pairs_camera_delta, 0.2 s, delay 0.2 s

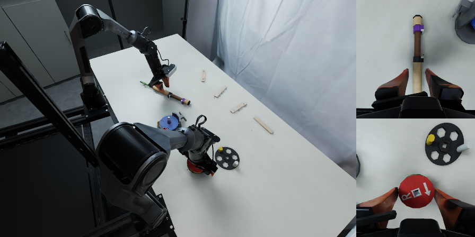R 76 167 679, 10 50 86, 74 54 -40, 82. L -72 -164 934, 28 71 65, -52 68 -52, 38. Camera 688, 1 -61 -79

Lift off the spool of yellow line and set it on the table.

R: position x=-2 y=+16 z=+12 rotation rx=-0.2 ry=+0.1 rz=+0.5 grip=-41 | L: position x=+0 y=+0 z=+0 rotation rx=+0.0 ry=+0.0 rz=+0.1 grip=+1
